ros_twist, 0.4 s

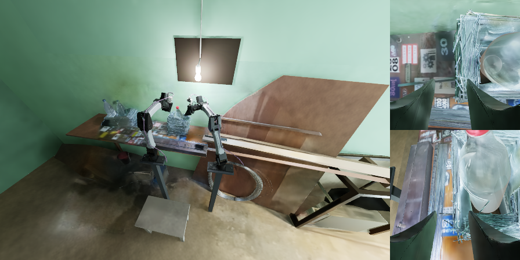R 410 76 278, -3 94 -33, 96 -6 -26, 41. L 434 275 284, 78 3 -62, -9 -98 -17, 41. Camera -632 -168 934, 77 11 -63, 14 -99 0

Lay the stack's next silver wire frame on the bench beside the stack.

right_twist: {linear: {x: 0.000, y: 0.000, z: 0.000}, angular: {x: 0.00, y: 0.00, z: 0.00}}
right_gripper: {position: 0.042}
left_twist: {linear: {x: 0.020, y: -0.037, z: -0.030}, angular: {x: 0.00, y: 0.02, z: 0.00}}
left_gripper: {position: 0.042}
